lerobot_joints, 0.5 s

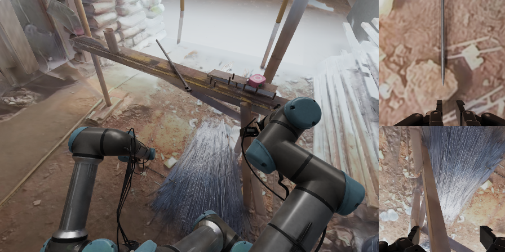R joints 46 -127 109 -95 -70 -42, 378 -304 731, 50 0 -87, -2 100 -1, 87. L joints 86 -27 89 -152 -90 -65, 669 341 43, 0 0 -100, -88 47 1, 23. Camera -88 -45 1284, 67 0 -74, 2 -100 2
{"right_j1.pos": 45.5, "right_j2.pos": -126.5, "right_j3.pos": 109.4, "right_j4.pos": -95.0, "right_j5.pos": -69.5, "right_j6.pos": -41.6, "right_grip.pos": 100, "left_j1.pos": 86.5, "left_j2.pos": -26.6, "left_j3.pos": 88.8, "left_j4.pos": -152.2, "left_j5.pos": -90.0, "left_j6.pos": -65.3, "left_grip.pos": 26}

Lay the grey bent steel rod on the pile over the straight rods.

{"right_j1.pos": 45.5, "right_j2.pos": -126.5, "right_j3.pos": 109.4, "right_j4.pos": -95.0, "right_j5.pos": -69.5, "right_j6.pos": -41.6, "right_grip.pos": 100, "left_j1.pos": 86.5, "left_j2.pos": -25.3, "left_j3.pos": 87.8, "left_j4.pos": -152.6, "left_j5.pos": -90.0, "left_j6.pos": -65.4, "left_grip.pos": 32}
